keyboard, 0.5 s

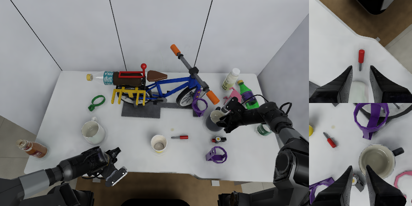R 287 729 313, -47 85 22, 64 16 75, 23. L -204 761 145, -8 99 15, -76 4 -65, 31. Camera 850, -1 87 49, 100 1 0

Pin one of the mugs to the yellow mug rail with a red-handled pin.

R> x1 L> a2 f15 w1 e1 x1
